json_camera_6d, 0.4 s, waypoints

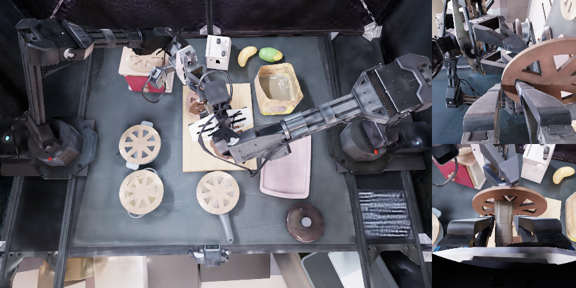R -11 -86 757, -24 -47 85, 95 -29 11, 24. L -17 -135 754, 53 80 -28, 1 33 95, 17. Camera 874, -1 -32 -95
{"right": {"position": [-0.011, -0.086, 0.757], "rotation": [-0.196, -0.834, -0.516, 0.950, -0.291, 0.110], "gripper": 0.024}, "left": {"position": [-0.017, -0.135, 0.754], "rotation": [-0.845, 0.507, -0.170, 0.005, 0.326, 0.945], "gripper": 0.017}}

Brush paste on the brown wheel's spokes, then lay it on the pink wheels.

{"right": {"position": [0.002, -0.091, 0.756], "rotation": [-0.192, -0.833, -0.520, 0.951, -0.289, 0.113], "gripper": 0.000}, "left": {"position": [-0.018, -0.134, 0.754], "rotation": [-0.847, 0.506, -0.166, 0.008, 0.324, 0.946], "gripper": 0.000}}
